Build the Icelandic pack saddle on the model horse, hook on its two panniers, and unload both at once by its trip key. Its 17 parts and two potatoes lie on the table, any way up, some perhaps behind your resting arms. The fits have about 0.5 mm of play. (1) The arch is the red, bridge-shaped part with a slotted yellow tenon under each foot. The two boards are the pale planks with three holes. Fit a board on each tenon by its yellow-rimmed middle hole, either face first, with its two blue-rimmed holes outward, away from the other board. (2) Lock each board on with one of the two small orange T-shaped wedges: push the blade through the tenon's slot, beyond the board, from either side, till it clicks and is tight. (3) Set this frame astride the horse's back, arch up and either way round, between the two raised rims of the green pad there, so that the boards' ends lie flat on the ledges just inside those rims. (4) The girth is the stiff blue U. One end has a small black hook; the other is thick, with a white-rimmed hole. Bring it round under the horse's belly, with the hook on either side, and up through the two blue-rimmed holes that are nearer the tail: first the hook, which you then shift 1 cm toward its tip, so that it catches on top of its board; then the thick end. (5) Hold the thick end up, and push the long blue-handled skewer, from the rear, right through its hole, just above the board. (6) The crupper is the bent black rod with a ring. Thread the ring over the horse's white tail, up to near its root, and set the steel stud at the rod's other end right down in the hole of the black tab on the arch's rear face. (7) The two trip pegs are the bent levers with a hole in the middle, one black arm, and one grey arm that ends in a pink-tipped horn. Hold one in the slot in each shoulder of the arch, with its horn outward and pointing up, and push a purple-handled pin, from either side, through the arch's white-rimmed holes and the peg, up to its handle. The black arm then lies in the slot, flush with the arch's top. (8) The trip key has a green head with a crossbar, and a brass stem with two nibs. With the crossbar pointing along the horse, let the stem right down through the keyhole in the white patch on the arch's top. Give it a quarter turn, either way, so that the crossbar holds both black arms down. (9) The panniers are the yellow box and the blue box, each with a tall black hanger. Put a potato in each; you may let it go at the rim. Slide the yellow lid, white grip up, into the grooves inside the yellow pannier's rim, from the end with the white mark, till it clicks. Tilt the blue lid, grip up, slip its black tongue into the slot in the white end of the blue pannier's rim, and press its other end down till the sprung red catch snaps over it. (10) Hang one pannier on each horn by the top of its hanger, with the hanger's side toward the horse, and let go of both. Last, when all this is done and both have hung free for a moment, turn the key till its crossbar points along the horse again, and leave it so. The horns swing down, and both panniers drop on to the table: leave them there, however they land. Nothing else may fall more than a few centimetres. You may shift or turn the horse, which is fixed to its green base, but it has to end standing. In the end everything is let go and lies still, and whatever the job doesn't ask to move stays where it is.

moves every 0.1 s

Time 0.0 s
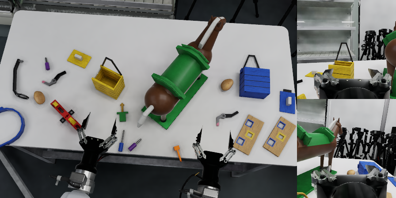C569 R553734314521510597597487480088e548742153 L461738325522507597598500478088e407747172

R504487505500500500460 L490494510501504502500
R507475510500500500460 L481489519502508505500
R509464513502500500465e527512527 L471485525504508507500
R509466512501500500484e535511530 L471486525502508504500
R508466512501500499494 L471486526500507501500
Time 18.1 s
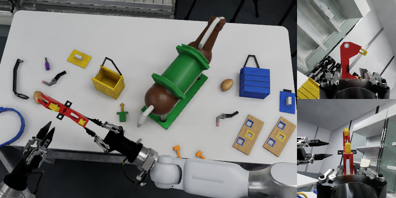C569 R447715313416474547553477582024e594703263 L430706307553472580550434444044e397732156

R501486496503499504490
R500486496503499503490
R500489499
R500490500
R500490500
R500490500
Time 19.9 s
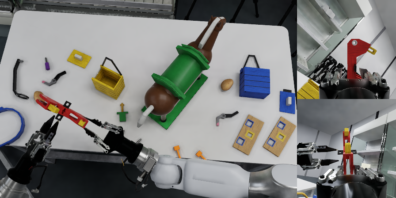C569 R448711312416471545552476582024e595704262 L433705312552473581551434445044e395734161

L509494513500500501500
L510493513
L507494507
L506496505
L506497506
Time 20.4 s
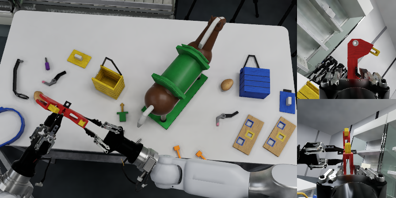C569 R448711312416471545552476582024e595704262 L436704316552474581552434446044e394737166

L506496506
L506496506
L505497505
L504497505
L504498505e494501507
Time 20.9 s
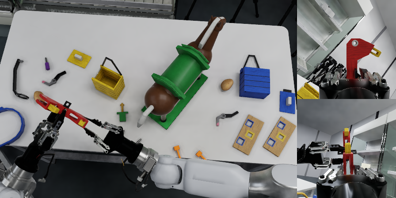C569 R448711312416471545552476582024e595704262 L438702319552474581552434445044e393738169

L503499504
L501499502500500501460
L500499501500500501460
L500499500501500500468
L500499500501500500475
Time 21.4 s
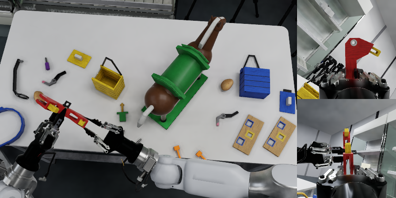C569 R448711312416471545552476582024e595704262 L439702320553474581552435445026e392738170

L499499500500500500475
L499499500500500500475
hold
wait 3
R500500500500500500522
R500500500500500500522
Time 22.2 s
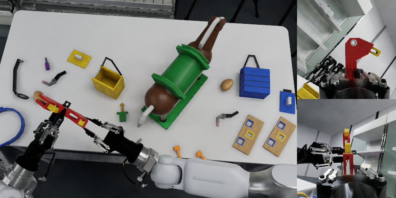C569 R448711312416470545552476582032e595704262 L438702320553474581552435445026e392738170

R500501500500500500519
R499501500500500500505
hold
hold
R500502501
hold
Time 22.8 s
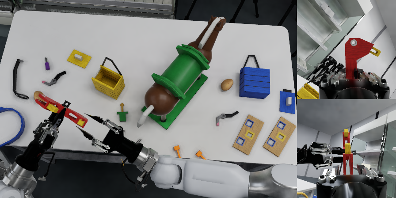C569 R448711312416470545552476582044e595704262 L438702320553474581552435445026e392738170

hold
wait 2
R509503496
R518506491
R523509488
R522508487
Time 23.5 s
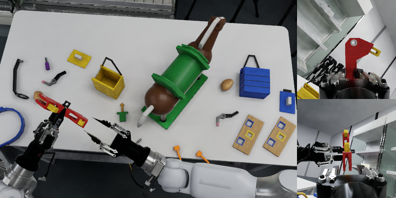C569 R454713309416470545553476582044e600702257 L438702320553474581552435445026e392738170

R520509487503496495500
R517510486508493491500e521487482
R519508489511492489535e521485482
R520510490511491489535
R522510493512492489524
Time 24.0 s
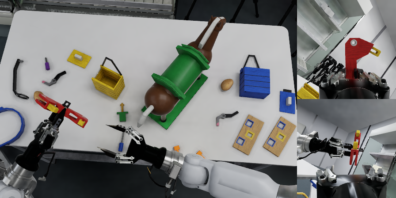C569 R464718301406480529535456583075e609695249 L438702320553474581552435445026e392738170

R522512493512492488507
R523515494511492487500
R524515496511493487500
R526516497511494487500e512487483
R526516498511494486500e511489483
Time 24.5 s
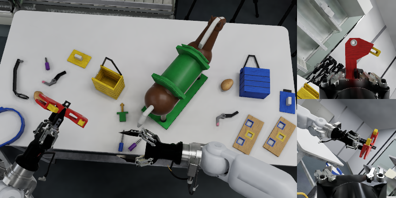C569 R475727297401499513510435575078e615686242 L438702320553474581552435445026e392738170

R527516500511494486500
R528516501511494486500
R529517504510495485500
R530518504509496485500
R531518505509496485500
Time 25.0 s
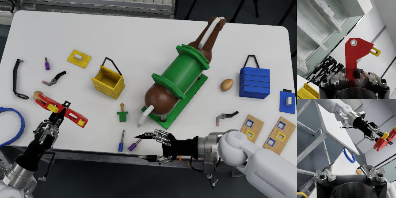C569 R490736297403525505483424562078e619680235 L438702320553474581552435445026e392738170

R532518505509496484500
R520510505506498490500
R520509506505499491500
R527515505506498487500
R523510507505499490500
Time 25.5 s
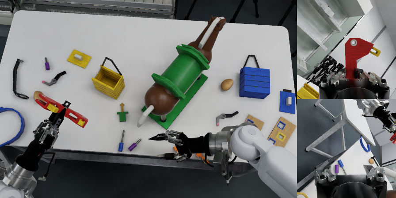C569 R503743299411545504464423553078e621676230 L438702320553474581552435445026e392738170

R522509507505499490500
R529513507506498487500
R525508507505499490500
R524508508504500490500
R530512509505500487500
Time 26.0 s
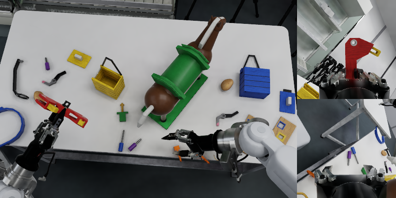C569 R516750302422562506447429546078e622674227 L438702320553474581552435445026e392738170

R526508508505500489500
R526507507504500489500
R530509508504500487500
R528506508504500489500
R528505508504501489500
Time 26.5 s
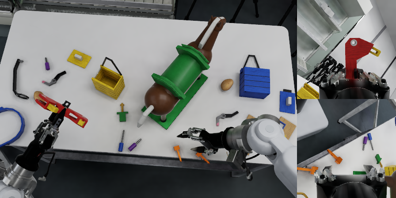C569 R530754305437577511433439542078e623672224 L438702320553474581552435445026e392738170

R532507508504501488500
R529505508503501489500
R530505508503501489500
R533505509504502487500
R532504508503502488500
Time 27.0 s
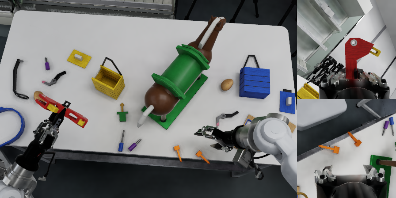C569 R547758309456588517422453541079e624671221 L438702320553474581552435445026e392738170

R530502507503501489500
R534503508503502488500
R533502507502503488500
R531501506502503488500
R534500507503503488500
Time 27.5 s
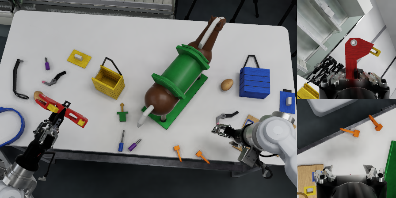C569 R564760312477595521415470543079e624671220 L438702320553474581552435445026e392738170

R532500506502503489500
R532499505501503488500
R532499504501503488500
R528499504501503490500
R518499502501502494500
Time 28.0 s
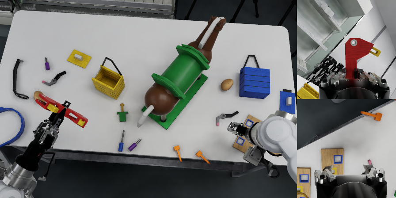C569 R579760314497597524413486547079e624670219 L438702320553474581552435445026e392738170

R516499501500502494500
R517499500499502494500
R514499500500502495500
R512499500500502495500
R509499499499501496500
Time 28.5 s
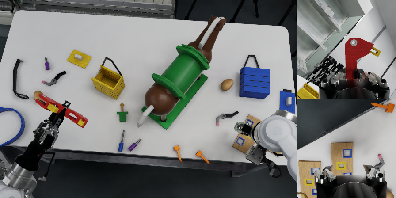C569 R586759314507597523414494550079e624670220 L438702320553474581552435445026e392738170

R507499500500500497500
R508499500500501497500
R509500499499501497500
R508499500500501497500
R506499500
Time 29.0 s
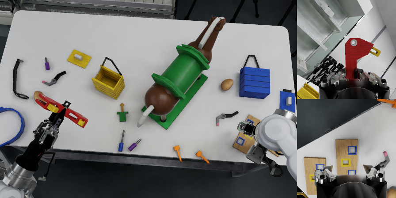C569 R590759314512597523414498551079e624670220 L438702320553474581552435445026e392738170

R502500499
hold
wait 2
R501509501
R502516504499499499500
R502518503
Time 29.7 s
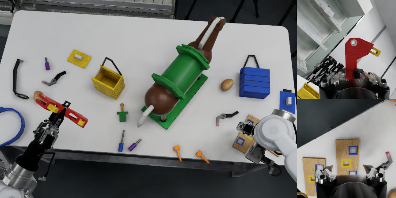C569 R590763315513597523414500550079e624670222 L438702320553474581552435445026e392738170

R501510502
R502508501
R501509502
R501510501
R501509501
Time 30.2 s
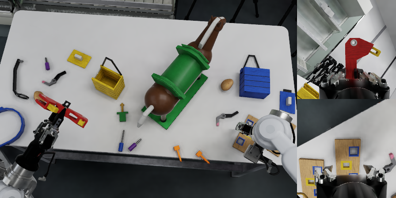C569 R591767316513597522413500550079e623671224 L438702320553474581552435445026e392738170

R501507501
R501507501
R501508502
R501507501
R501503500500500500460
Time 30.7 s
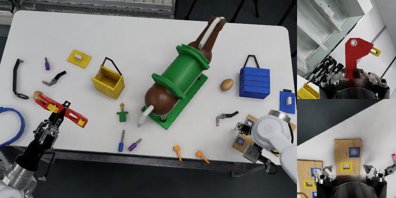C569 R591770317513597522413500550073e623671225 L438702320553474581552435445026e392738170

R500501500500500500460
R500501500500500500460
R500501500499500500460
R500501500499500500460
R500501500500500500460
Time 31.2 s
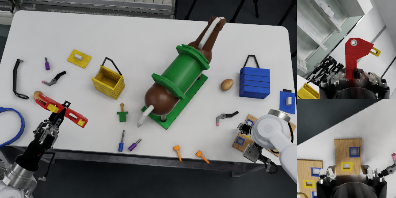C569 R592770317513597522413500550064e623671225 L438702320553474581552435445026e392739170

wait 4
L500501503500499499490e501502502
L499501510500497496490e504506506
L499502519500493491490e508511512
L500504527500491487490e511515517
L505508532498490483490e514519523
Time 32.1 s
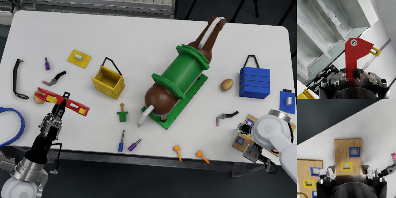C569 R592770317513597522413500550064e623672225 L438703329539468586548427451026e396743175

L509513536496489480490e517521528
L518518536495490479490e519521532
L527523534492491479490e520520535
L536526531490493478490e520518537
L545526525489495479490e520515537
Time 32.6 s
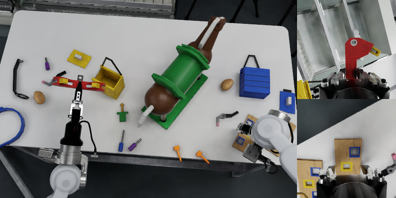C569 R592770317513597522413500550064e623672225 L448713346509473596524407471026e406752191

L551528519488498482490e519512536
L552525512489500485490e516509532
L547522507491500488490e514507528
L538516504493501492490e511504522
L525510502495501496490e507502513
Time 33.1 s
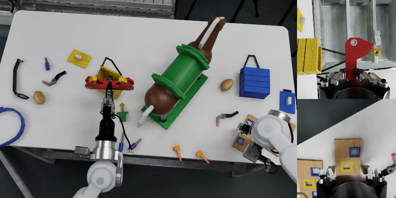C569 R592770317513597522413500550064e623671225 L469724350502489599503401489026e413756204

L510503501e503501506
L502501500
L499501500
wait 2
R500490499
R500480499
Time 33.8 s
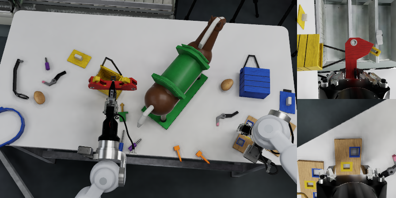C569 R592769316513597521414501550064e623671224 L470724350503490599502401490026e414757205

R500471503
R499468506
R498461502504503502490
R496453500507507504490
R490446499509509505490
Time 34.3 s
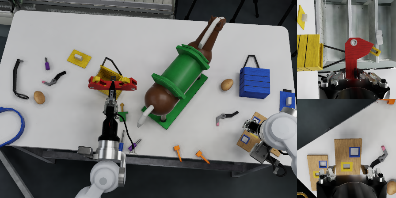C569 R591752314511596525418495556064e624669218 L470724350503490599503401490026e414757205

R484444498509508506490
R476445499508506507490
R472447501508505507490
R465450503507502507490
R463453503506501507490
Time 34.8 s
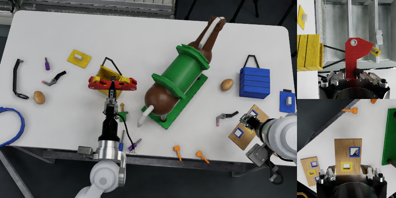C569 R577728313502594535426478563064e625668214 L470724350503490599503401490026e414757205

R459458505505499506490
R456461506504498506490
R460468506503497505490
R466473506503497504490
R469477505503497503490e495483515
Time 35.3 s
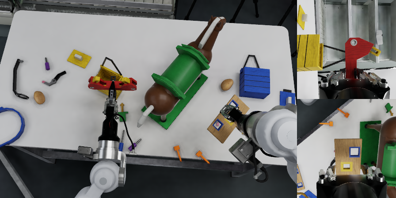C569 R557713315491592538426468559064e623664222 L470724350503490599503401490026e414757205

R481484504502498502490e496484508
R481486505502498501490
R473483506502497503490
R466480507502495503490
R481485506502498502490
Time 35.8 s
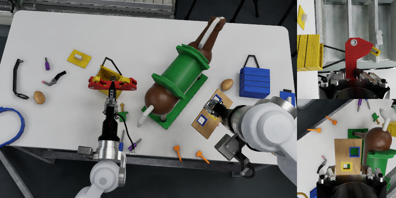C569 R545707317486591539424464555064e620658230 L470724350503490599503401490026e414757205

R479486506502497502490e494484509
R472485507502496503490e491480512
R467483508502495502490
R481488506502498501490
R479488507502497502490
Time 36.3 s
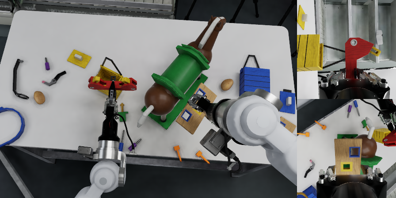C569 R532703320480590539423461550064e617651236 L470724350503490599503401490026e414757205

R471486508502495503490
R464485508502494503490e485478517
R479490506501497501490e490481507
R481491507502497500490
R472490508502495502490
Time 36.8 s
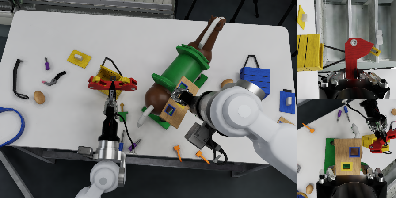C569 R519699323474588539420458543064e611644243 L470724350503490599503401490026e414757205

R464489508502494503490
R479491507502497502490
R478492507502496501490e488487509
R470492509502494502490e483485514
R464491510502493501490
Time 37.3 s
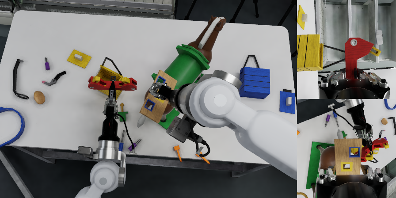C569 R504697327468587538418454534064e604639251 L470724350502490599503401490026e414757205

R480493507501497501490
R478495507502496501490
R470495510503494502490
R463495510503492502490
R479495508502496501490
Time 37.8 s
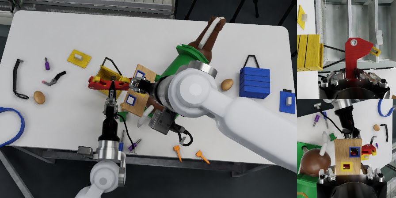C569 R491697331463585537416452525064e596637259 L470724350502490599503401490026e414757205

R479496509502496501490
R470497511503494501490
R464499512503492501490
R479497508502495501490
R480499510502496501490
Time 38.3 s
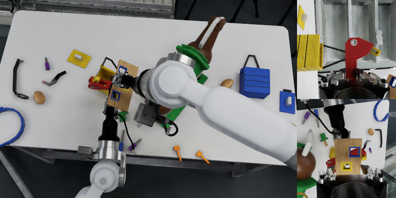C569 R479698336458584536414451515064e589637266 L470724350502490599503401490026e414757205

R471501513504494501490
R467504512504493501490
R480501508502495501490
R485501508502496501490
R484501509503497501490
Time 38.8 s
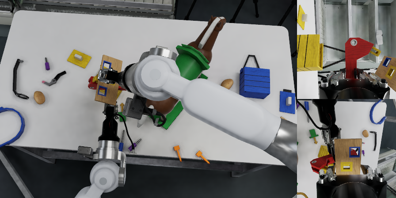C569 R467701341454581535414449505064e582638272 L470724350502490599503401490026e414757205

R484503507502497500490
R488502507502497500490
R491500506502498501490
R492500505502498501490
R492499504e494496501
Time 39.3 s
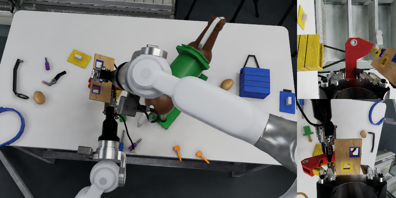C569 R462704343452580535414449500064e578639275 L470724350502490599503401490026e414757205

R493499504501498500490e493495501
R493498504
R493497505502499500490
R495497503
R498497502
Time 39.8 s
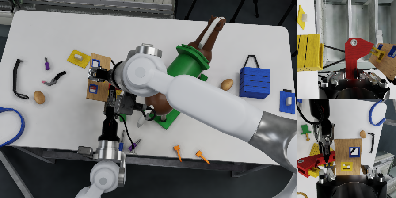C569 R460705344452580535414449498064e575639276 L470724350502490599503401490026e414757205

R499496501
R499496501
R499496501
R499496501
R499497500
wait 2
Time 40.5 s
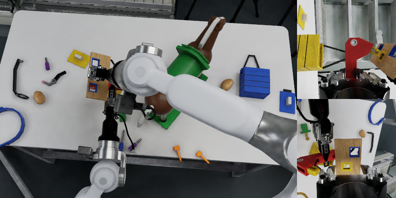C569 R460704345451580536414449497064e575639276 L470724350502490599503401490026e414757205

hold
R499502499
R498503499499499500490
R497505499
R497505500499499501490
R497506500
R498507501
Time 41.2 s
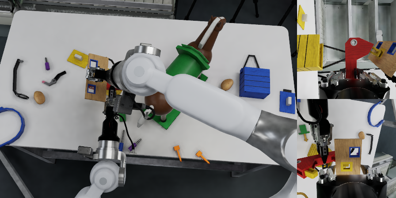C569 R458706344450580534414448496064e574639277 L470724350502490599503401490026e414757205

R497507501
R497508501
R498506501
R500503500
hold
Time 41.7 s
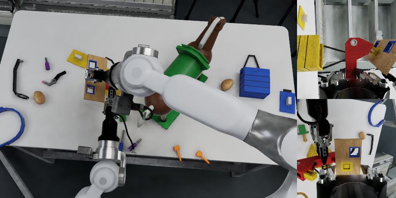C569 R457707345450580534414448496064e573640277 L470724350502490599503401490026e414757205

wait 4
R498504500
R496507500
R495508501
R496507501
R496506501
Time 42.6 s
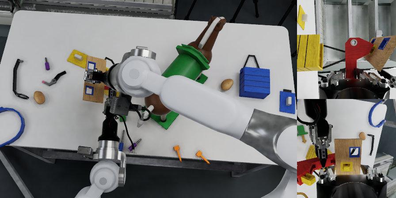C569 R456710345450580534415448496064e572641278 L470724350502490599503401490026e414757205

R496506500
R497504500
R498502500
hold
hold
hold
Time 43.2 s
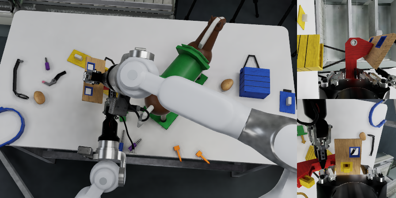C569 R455712345450580534415448497064e572642279 L470724350502490599503401490026e414757205

R499500500500499500514
R499500500500499500512
R500500500500500500510
hold
hold
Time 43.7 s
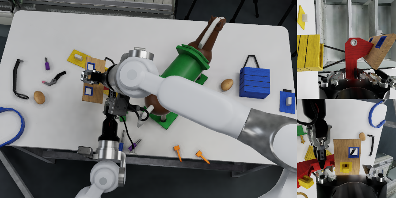C569 R455712345450580534415448496074e572642279 L470724350502490599503401490026e414757205

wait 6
R505492497
R510484494
R512477493
R511478491
R518485486501499499500
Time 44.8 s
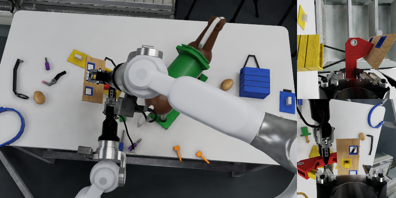C569 R461704342451580534414449496074e577639275 L470724350502490599503401490026e414757205

R525491480501499497500
R521496482
R520498482501499497463
R525500479501499496463
R528499477501499496473
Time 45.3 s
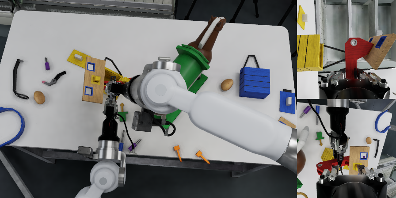C569 R473702332455582535411454495042e587636267 L470724350502490599503401490026e414757205

R528502476501499495491
R528503476501498495500
R527503476501498495500
R528505477501498495500e518495479
R527507477501498494500
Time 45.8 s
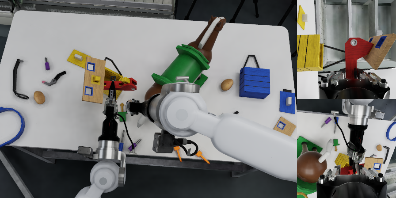C569 R488704320462586535408463492037e598635256 L470724350502490599503401490026e414757205

R528507477501498494500
R526511478501497493500
R526516479502497492500
R525518479501497492500
R522522481500496492500
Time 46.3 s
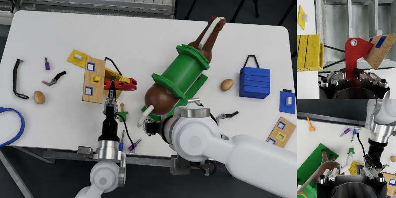C569 R501710309472589535404475486037e604636249 L470724350502490599503401490026e414757205

R519527485501496492500
R518530486500496492500
R516533488499496492500
R514534491499495493500
R513536491499495494500
